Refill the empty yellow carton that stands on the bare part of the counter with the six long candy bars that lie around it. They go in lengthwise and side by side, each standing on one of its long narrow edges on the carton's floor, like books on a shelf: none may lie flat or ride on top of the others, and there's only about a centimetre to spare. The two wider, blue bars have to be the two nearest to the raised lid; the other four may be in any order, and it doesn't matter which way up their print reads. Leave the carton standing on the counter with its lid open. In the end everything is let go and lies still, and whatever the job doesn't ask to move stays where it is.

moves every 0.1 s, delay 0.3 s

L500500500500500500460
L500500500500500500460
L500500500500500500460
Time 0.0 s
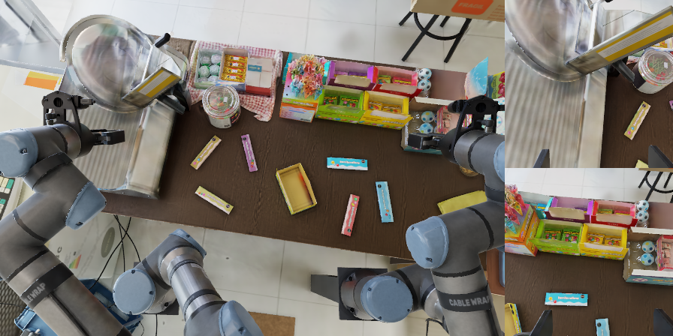C574 R602697325502587548600500496088 L404700330505589546600496498088

hold
L500500500500500500460
L500500500500500500474
L500500500500500500485
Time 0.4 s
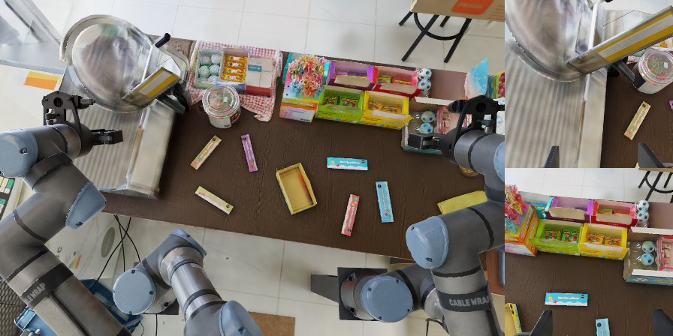C574 R602697325502587548600500496088 L404700330505589546600496498065

L500500500500500500485
hold
hold
hold
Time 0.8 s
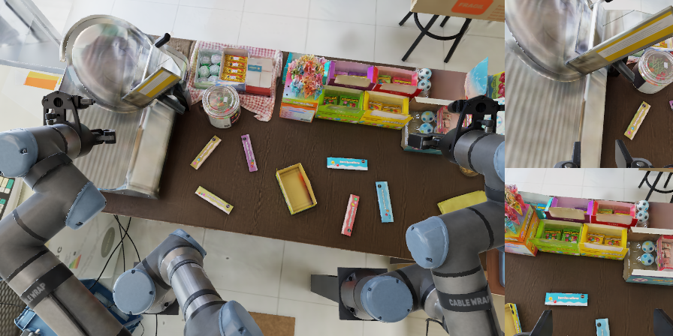C574 R602697325502587548600500496088 L404700330505589546600496498032

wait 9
L503500502
L511502510501501497500
L525505520501503494500
L544509533501505489500
L566513543501506485500
L589518550499508481500
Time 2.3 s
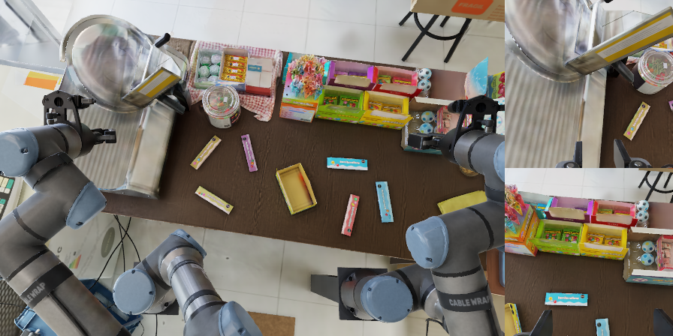C574 R602697325502587548600500496088 L405700331505589546600495498032

L614523552497510477500
L595519539497508482500
L614523534495509480500
L633527525492510478500
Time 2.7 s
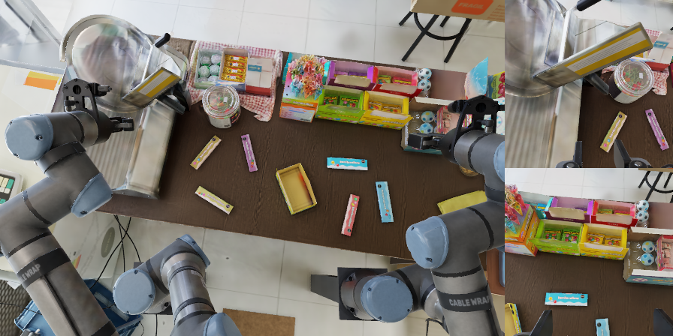C574 R602697325502587548600500496088 L419703340518587546598484493032

L610523517493508482500
L631528507489510480500
L648533492486511480500
L621527489488509484500
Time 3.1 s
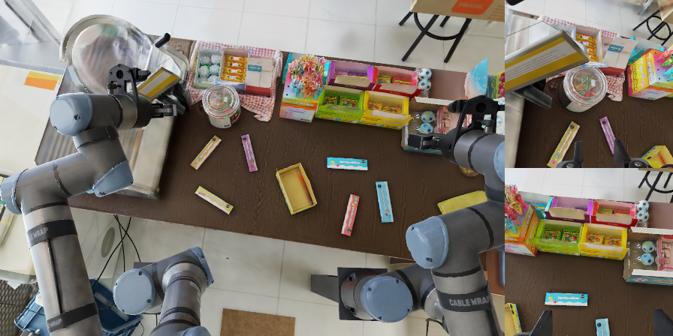C574 R602697325502587548600500496088 L446708350536584541593467486032

L638532474485511483500
L601524476488508488500
L618529461485510487500
L628533446482511488500
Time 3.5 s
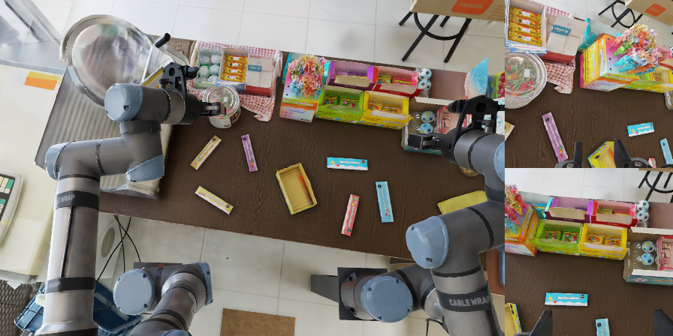C574 R602697325502587548600500496088 L481716350553580528585449483032

L605527452485509490500
L610530440483510491500
L606530431482510492500
L581524444486508494500
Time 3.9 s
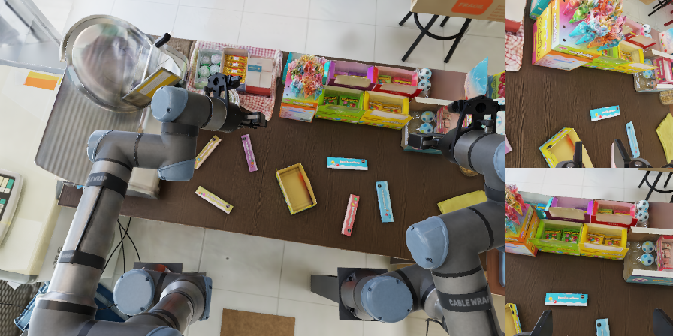C574 R602697325502587548600500496088 L506722342562577516578440483032

L577524440486507495500
L564521445487506497500
L551517453490505498500
L535512466493504499500
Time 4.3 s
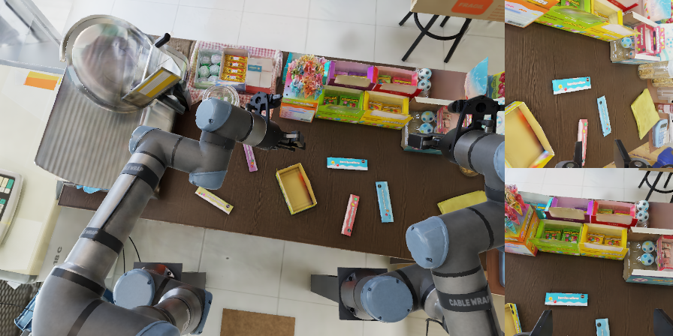C574 R602697325502587548600500496088 L530728328568573500572432486032

L521507479495503499500
L511504488497502499500
L506502494
L503501497
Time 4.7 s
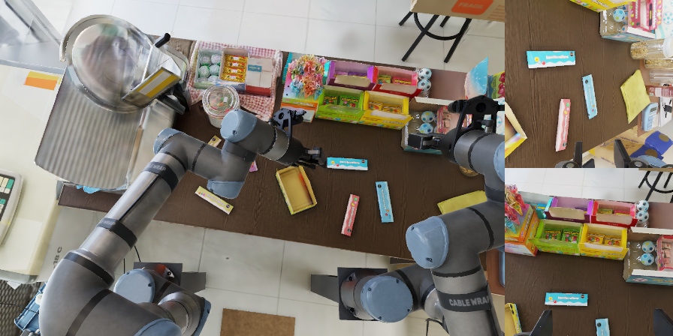C574 R602697325502587548600500496088 L543732317570571491570430489032

L502500499
hold
hold
hold
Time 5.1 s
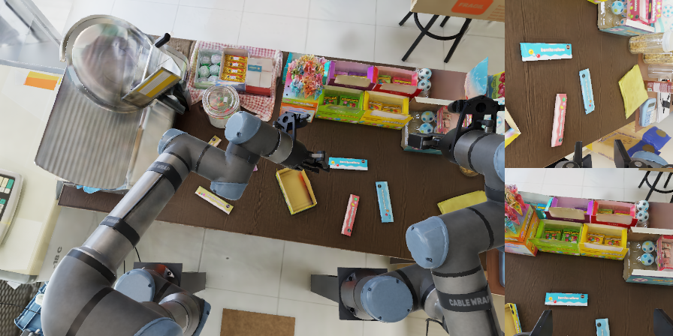C574 R602697325502587548600500496088 L545733315570571489570429489032

R500508501499500500500
R499531503496499499500
R499566505491498499500
R500605502485497498500
R503642494480497498500
R503620492483497498500
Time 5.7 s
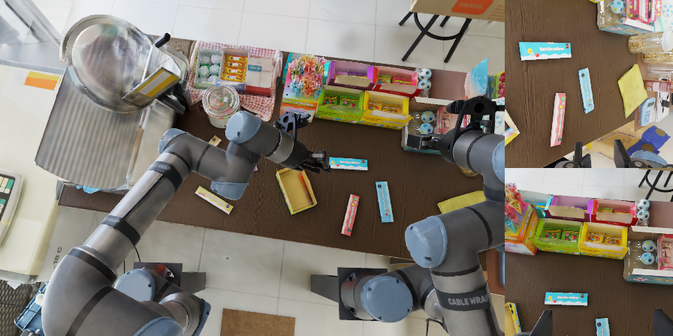C574 R602699325502588547600500496088 L546733315570570488570429489032

R507638477481497499500
R506602479486498499500
R509621463483498500500
R511635446480497500500
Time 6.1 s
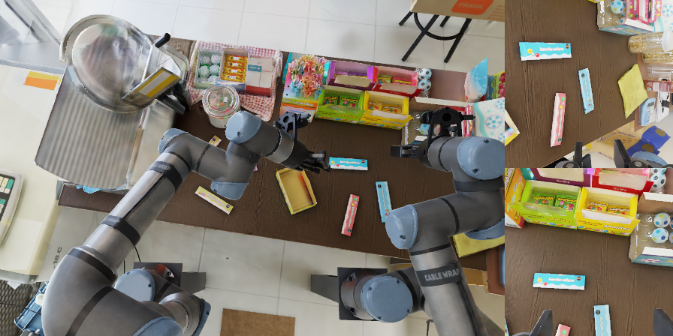C574 R602727325502594535600498499088 L546733315570571489570429489032

R510610452483498500500
R511616437482498501500
R512609429482498501500
R509584442486498501500
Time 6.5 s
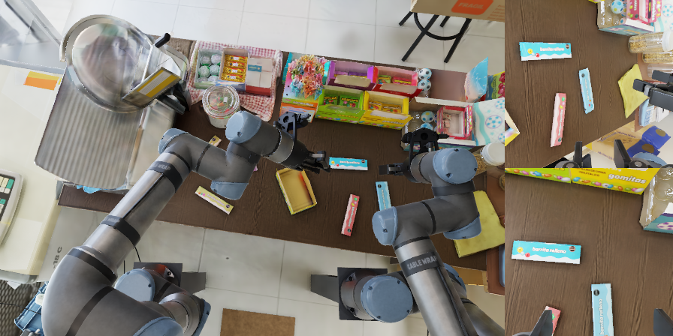C574 R604756318502598522600498501088 L545733315570571489570429489032

R508574441487498501500
R506555453490499501500
R504537466493499501500
R503523478496500501500
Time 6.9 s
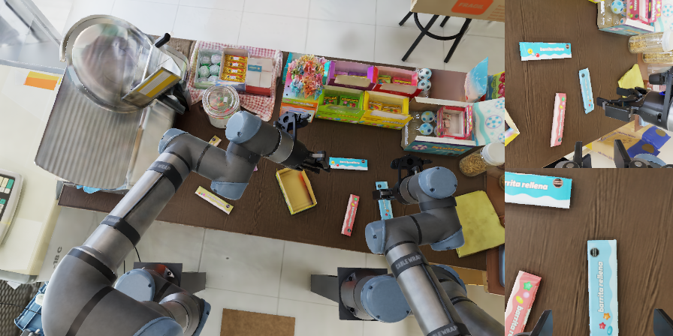C574 R606782303501600507600498503088 L545733315570571489570429489032

R502512488
R501506494
R501503497
R500502499
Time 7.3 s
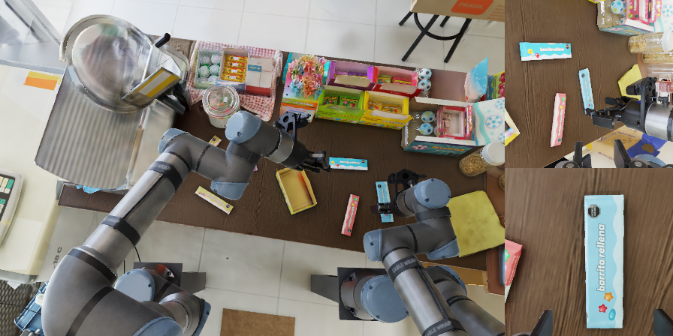C574 R607792294501600501600499504088 L545733315570571489570429489032

hold
hold
hold
hold
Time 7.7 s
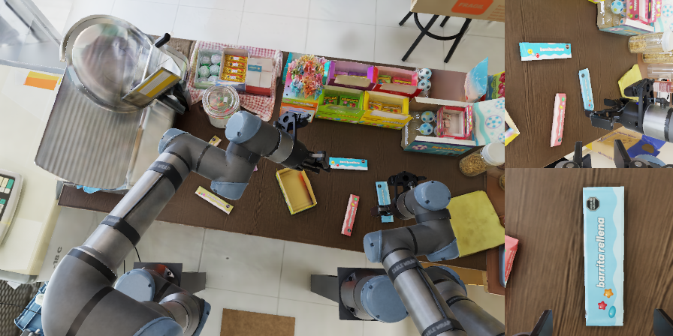C574 R608793293500600500600500504088 L545733315570571489570429489032

hold
R501503501500500500470
R501507501500499500470
R502511501500499500470
R502514501
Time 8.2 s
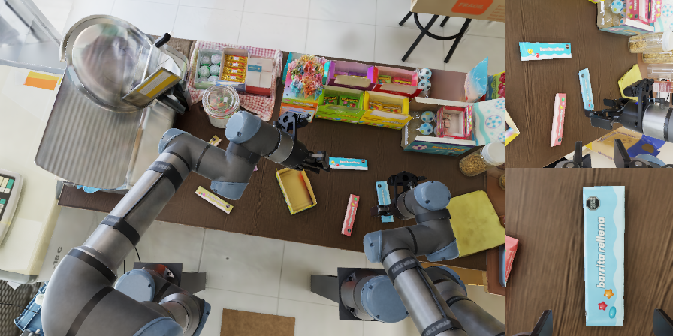C574 R608794293500600500600500504088 L545733315570571489570429489032

R502516501500499500481
R502516502500499500495
R502513501
R501509501
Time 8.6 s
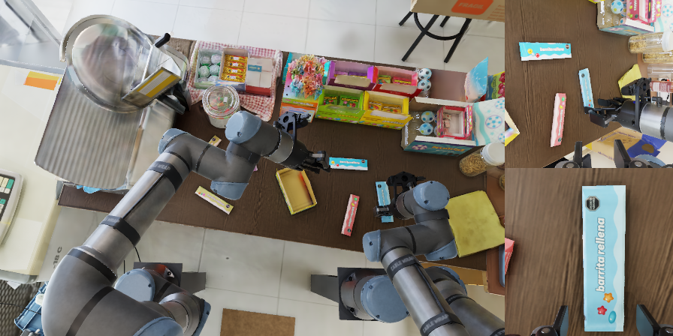C574 R608796293500600500600500504060 L545733315570571489570429489032

R501505500500500500460
R500502500500500500460
R500500500500500500460
hold
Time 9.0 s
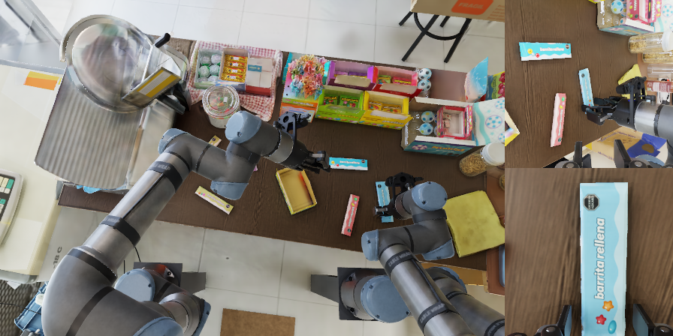C574 R608799294500600500600500505058 L545733315570571489570429489032

R500499500500500500460
R500499500500500500461
R500481500500500500461
R500463500500500500461
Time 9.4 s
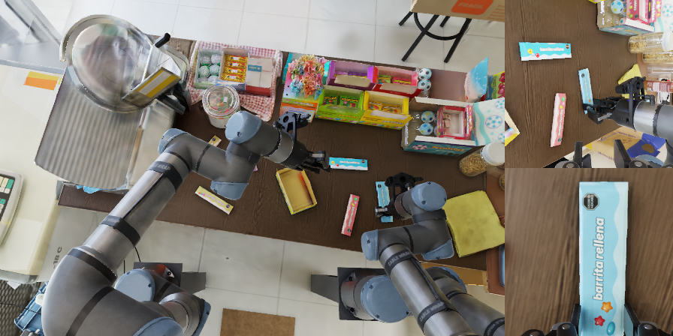C574 R608799294500600500600500505039 L545733315570571489570429489032

R492446502500501503490
R483436503500501506490
R467435505501503513490
R453438507501504519490
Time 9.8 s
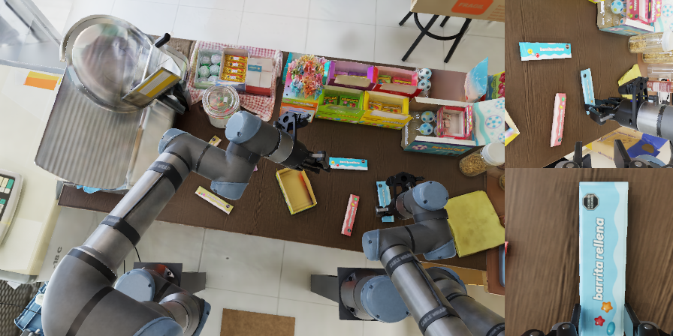C574 R608796293500600500600500505039 L545733315570571489570429489032

R441441509501505523490
R434444511501506526490
R431445512501507527490
R429445512501507528490
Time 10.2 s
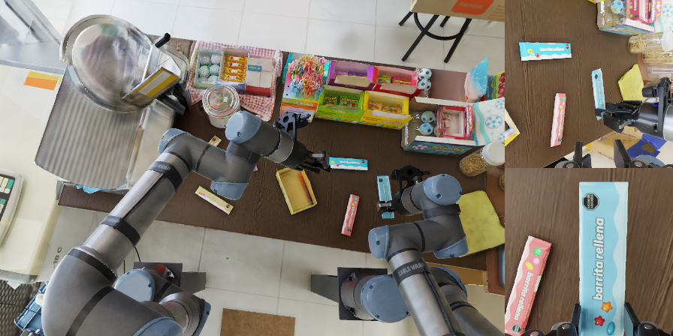C574 R602781295491600501600509503039 L545733315570571489570429489032

R428445512501507528490
R428445512502507528490
R428445512502507528490
R428445513502507528490
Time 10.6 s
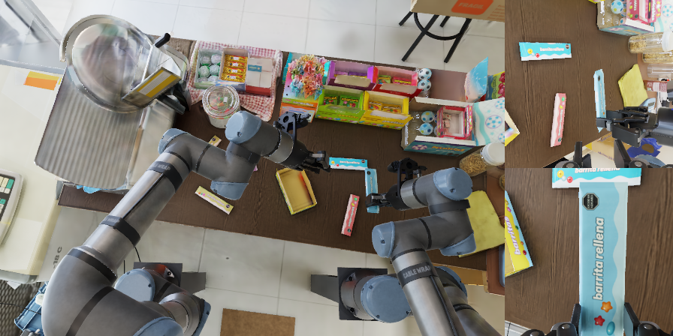C574 R585768297469595503595531498039 L545733315570571489570429489032

R428445512502506528490
R429445512501506528490
R436449510501505522490
R444453508500503517490
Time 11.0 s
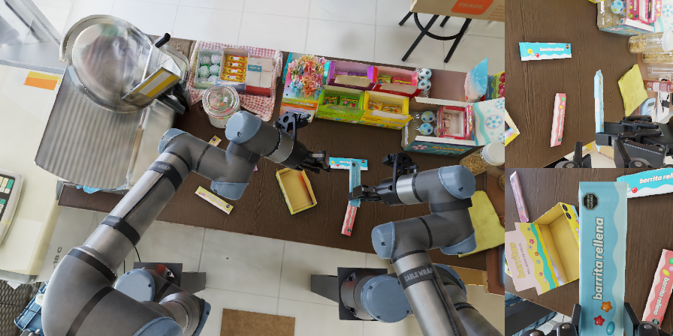C574 R566753301446584507583555492039 L545733315570571489570429489032

R456462506500502510490
R465468505500501506490
R477478503500500503490
R485486502
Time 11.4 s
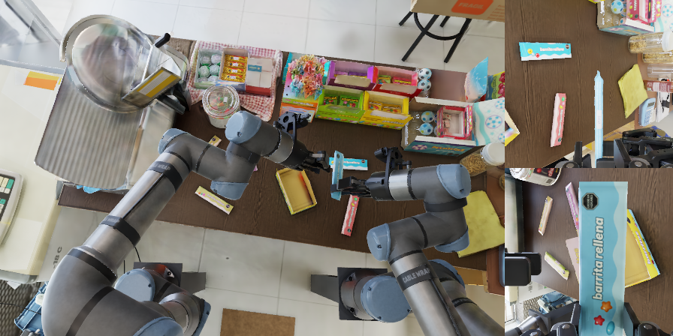C574 R551742303432573510572569489039 L545733315570571489570429489032

R492492501
R496496501
R498497501
R499498501
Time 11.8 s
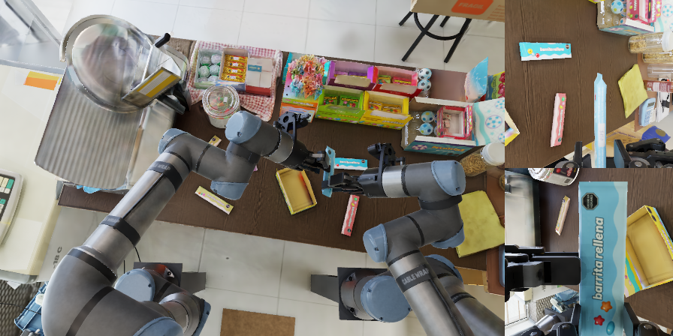C574 R546737304430571510570570489039 L545733315570571489570429489032

hold
hold
hold
hold
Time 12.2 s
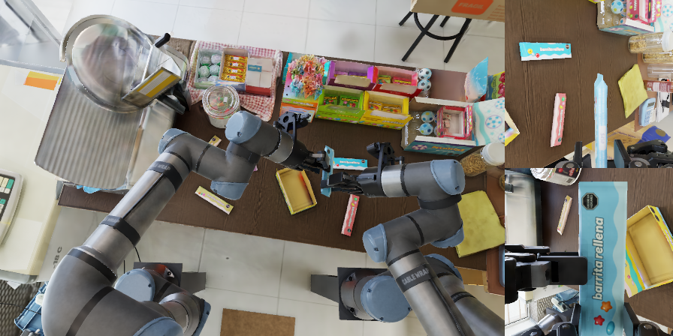C574 R545736304430571510570570489039 L545733315570571489570429489032

hold
L500499500
L500497500
L500497500500500500468
L500497500501500500468
L500497500501500500468
L500498500
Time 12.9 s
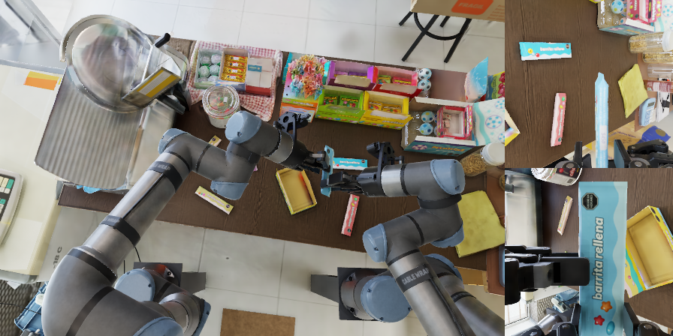C574 R545736304430571510570570489039 L545733315570571488570429490032

L501498500500500500482
L500499500500500500492
L500499500500500500492
L500499500500500500492
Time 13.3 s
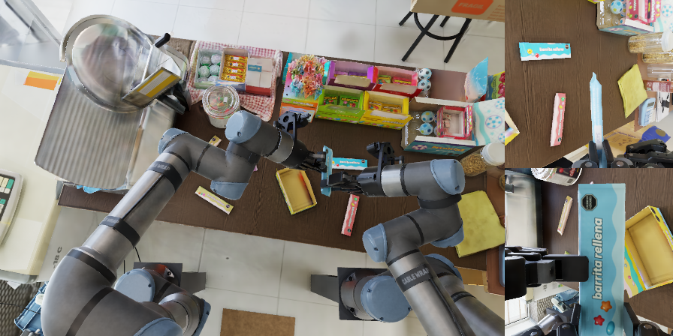C574 R545736304430571510570570489039 L545733315570571489570429489008

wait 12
R500500500500501500520
R501500500500501500520
R501499500500500500520
R502499500500500500520
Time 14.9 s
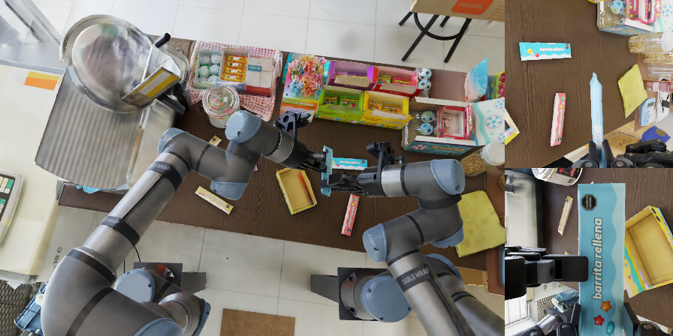C574 R545736304430571510570571489039 L545732315570571489570429489008

R508491499500500500519
R513483498
R524468496
R533457495
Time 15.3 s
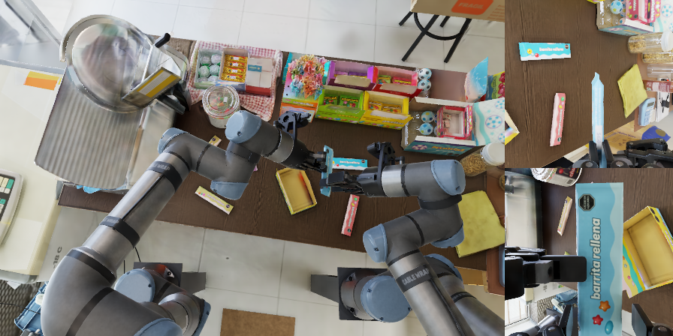C574 R546736304430571510570570489057 L545732315570571489570429489008

R541447493
R546441492
R536453493
R525466495
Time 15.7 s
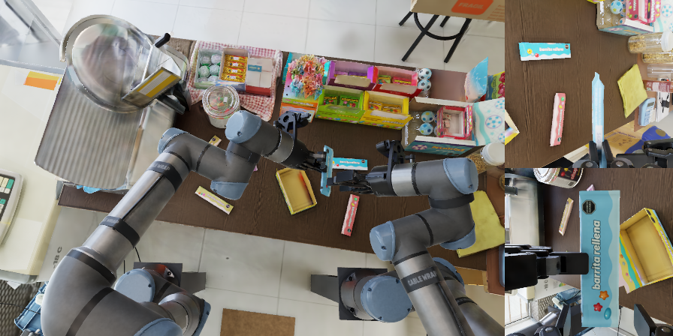C574 R551730303430571510570570489059 L545732315570571489570429489008

R514480497
R507489498
R503494499
R501496500
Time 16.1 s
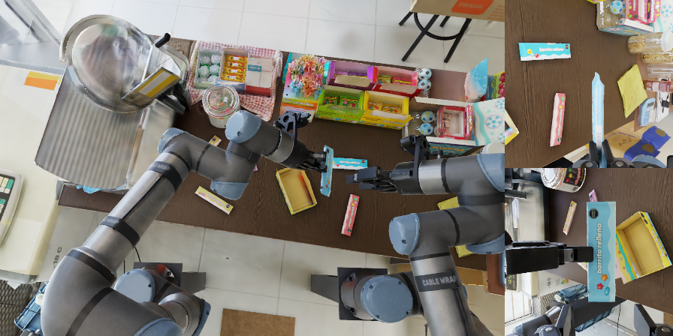C574 R560719302430571510570570489059 L545732315570571489570429489008

R500498500
hold
hold
hold
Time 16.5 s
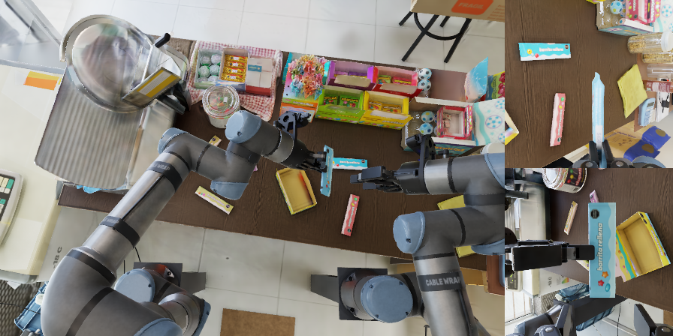C574 R561717302430571510570571489059 L545732315570571489570429489008

hold
L500504500499499502492
L500517501495496508492
L500535503491493518492
L498554503486489529492
L493571502483485539492
L487583500483482549492
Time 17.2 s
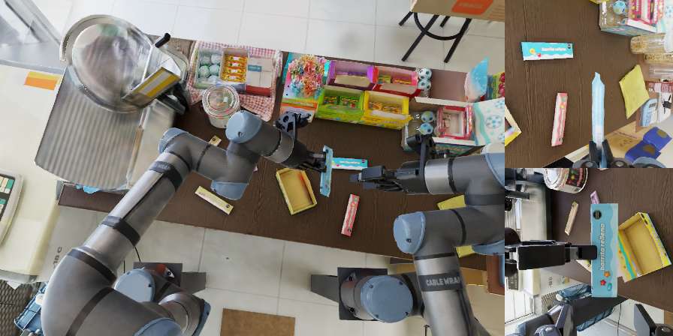C574 R561716302430571511570571489059 L545734315568572489572431491008

L480588498486481556492
L474586497490481560492
L470577497496483561492
L469565498502485559492
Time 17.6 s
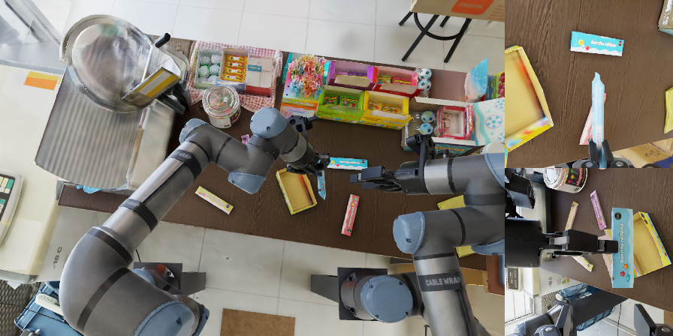C574 R561716302430571511570571489059 L544750316546588484589455508008

L471550500506489553492
L476537502508492544492
L483524503508495533492
L490514502506498521492
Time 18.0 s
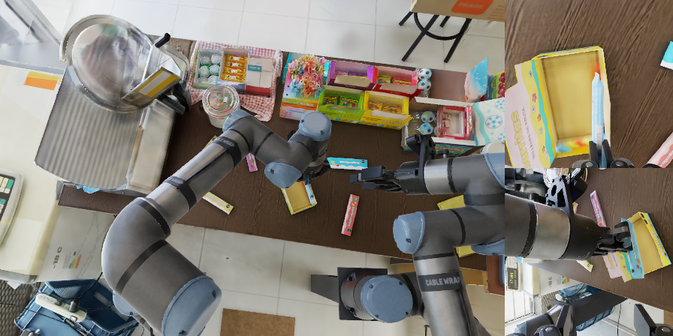C574 R561716302430571511570571489059 L537769315500598482597504524008

L495507501504499512492
L498503501502500506492
L500502500501500503492
hold
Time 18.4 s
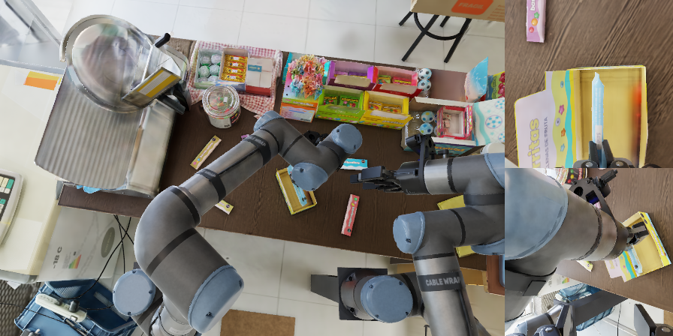C574 R561717302430571510570571489059 L532776315471595487590531530008

hold
hold
hold
hold
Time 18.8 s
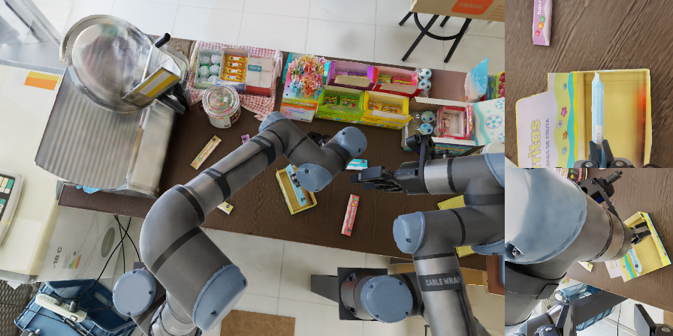C574 R561717302430571510570571489059 L532777315468594489589534531008

hold
L499497500
L499494499500499500492
L498500499
L497506499
L497513500
L497519499
L497521500
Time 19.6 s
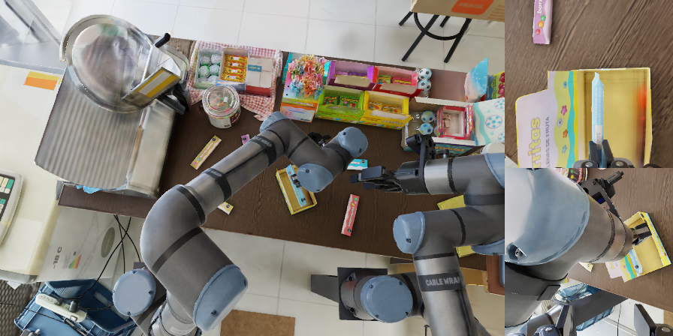C574 R561716302430571510570571489059 L532777315467594488589535531008

L497524499
L496524500
L496525499
L497520500
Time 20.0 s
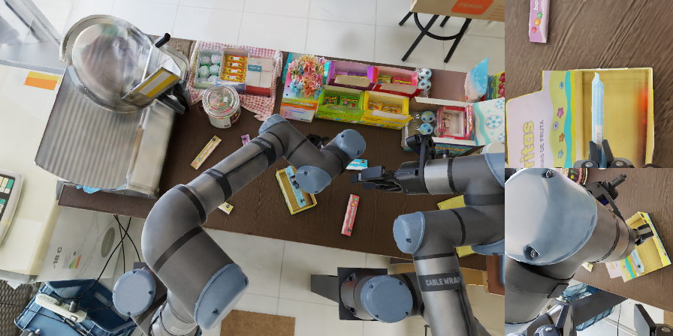C574 R561716302430571510570571489059 L532781315468594489589534531008

L497517500
L498514500
L498511500
L498509500
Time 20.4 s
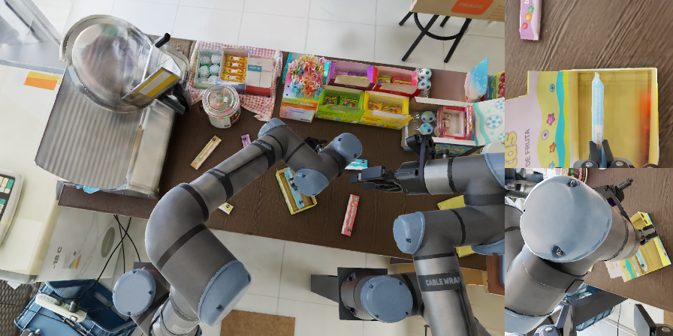C574 R561716302430571511570571489059 L531786315468594488589534531008

L498506501500500500514
L499504501500500500507
L499502501500500500507
L499501501500500500507
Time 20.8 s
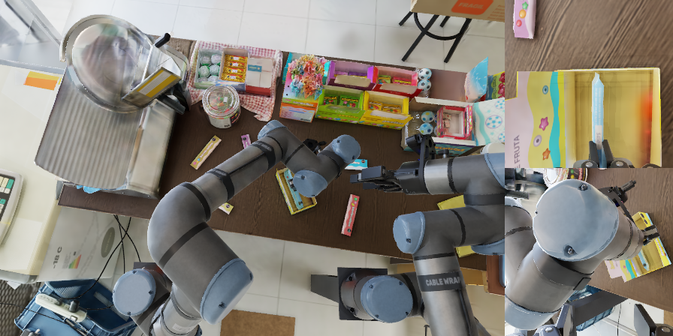C574 R561716302430571511570571489059 L531789314468594488589534531008

L499501500
hold
hold
hold
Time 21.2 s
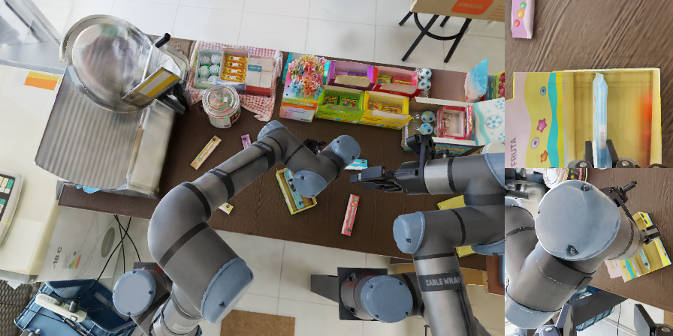C574 R561716302430571511570571489059 L531789315468594489589534531015

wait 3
L497499499
L493499498
L491498497
L490497497
L491497497
L493497498
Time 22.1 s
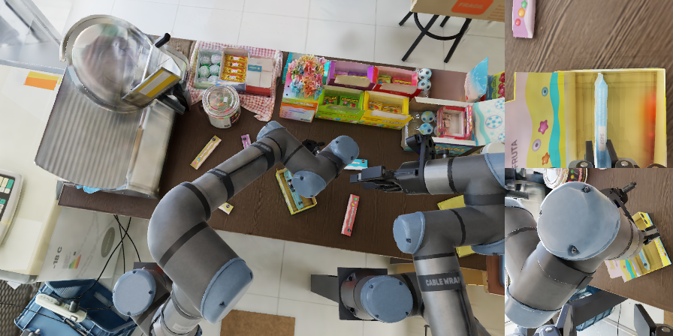C574 R561716302430571511570571489059 L530790314467594488588535531014

L496496498
L498496499
L500490500
L501485500
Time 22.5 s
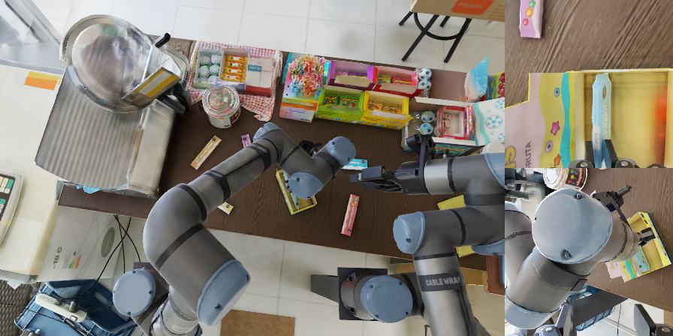C574 R561716302430571511570571489059 L527789313467594488588535531014

L504464502501500498517
L508445504501500496517
L514434506503500489517
L519428507505501483517
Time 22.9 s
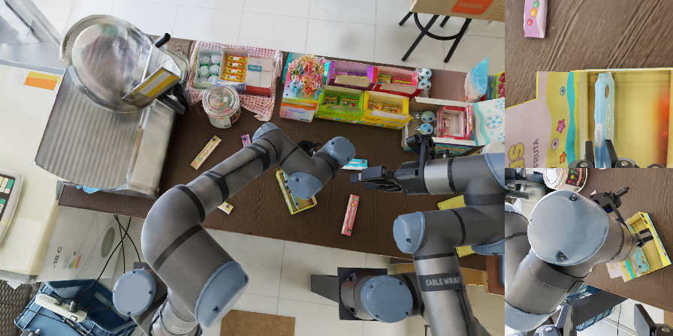C574 R561716302430571511570571489059 L527787313467594488588535531014

L519433507506503477500
L518440506506506473500
L515449504505509471500
L512456502504511471500
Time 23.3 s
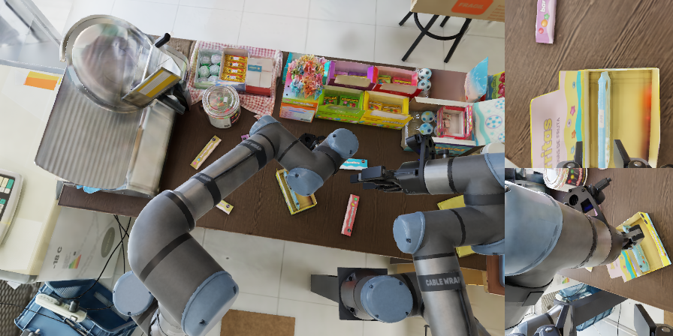C574 R561716302430571511570571489059 L531772315477597491591525532032

L510460501504512471500
L508463501504513471500
L507464500504513471500
L507465500503513471500
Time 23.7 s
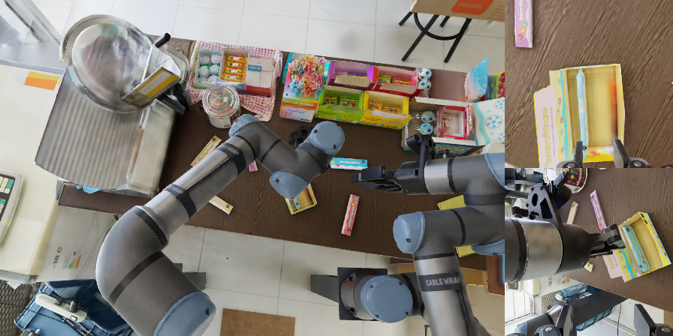C574 R561716302430571511570571489059 L534761316497600495596504526032

L507465500503513471500
L507465500503514471500
L507465500503514471500
L506465499504514471500
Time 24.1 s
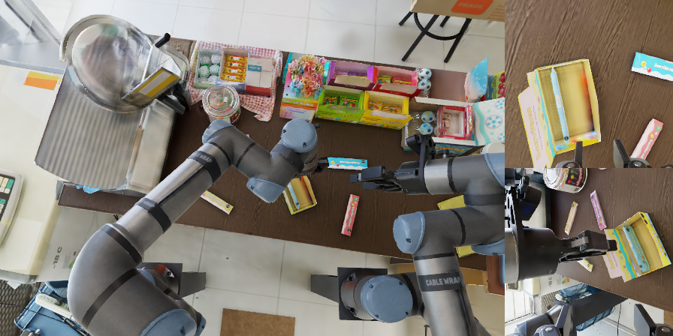C574 R561716302430571511570571489059 L536753316520598497597480516032

L506464499504514471500
L506464499504513471500
L506464499503513471500
L506464499503513471500
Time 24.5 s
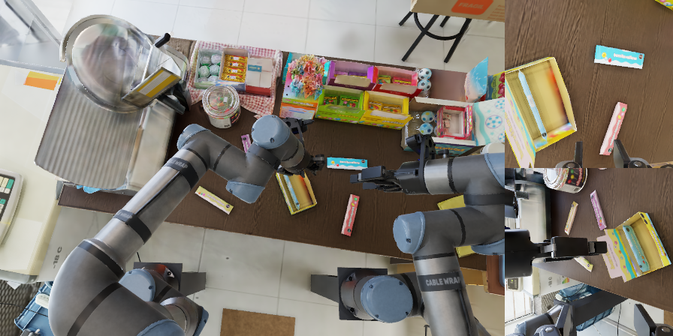C574 R561716302430571511570571489059 L537745316543590495590457504032

L504472500503510478500
L503480500502507484500
L502488500501504491500
L501493500501502495500
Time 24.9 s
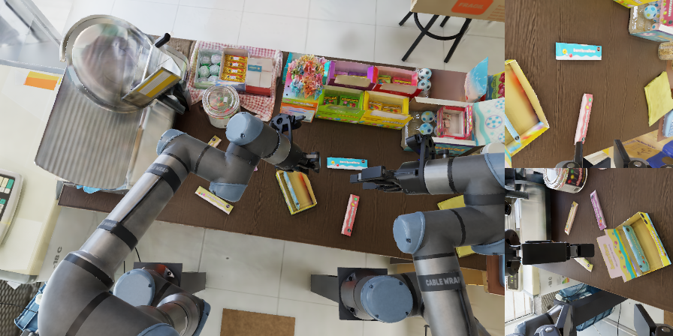C574 R561716302430571511570571489059 L539737316562578491578437494032

L501496500
L500498500
hold
hold
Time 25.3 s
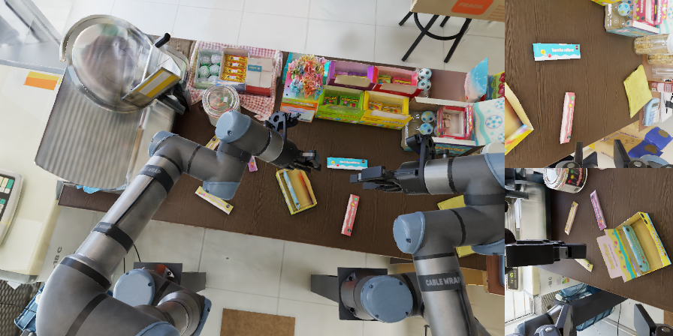C574 R561716302430571511570571489059 L539734316569571489570430490032

hold
R501501501501499499500
R502506504502498498500
R504512509504495496500
